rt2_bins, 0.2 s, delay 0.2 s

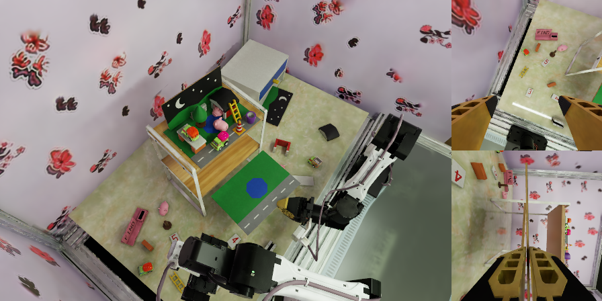R 173 90 173, 94 34 -2, -1 8 100, 3. L 251 395 271, 47 17 -87, 35 -94 0, 93. Camera 119 448 1024, 31 -42 -86, -81 -59 0

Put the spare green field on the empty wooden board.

0 128 129 130 129 128 128 255 128 128 128 128 128 128 0
